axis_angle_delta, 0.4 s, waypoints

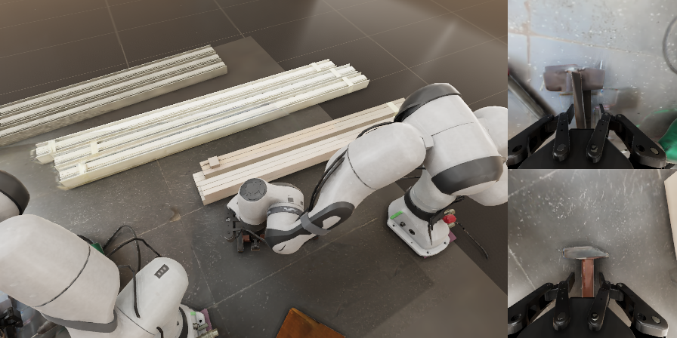R 160 111 23, 0 -1 -100, 93 -37 1, 55. L 209 905 14, 0 -2 -100, 19 -98 2, 55. Camera -158 260 979, 51 -23 -83, -42 -91 0

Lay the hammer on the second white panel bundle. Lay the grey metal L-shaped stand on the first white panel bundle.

right position: 0.4 0.9 -1.0; rotation: 0.70 0.49 -0.53 0.6; gripper: 5.6
left position: -0.1 0.3 0.0; rotation: 0.99 0.09 -0.09 1.3; gripper: 5.5
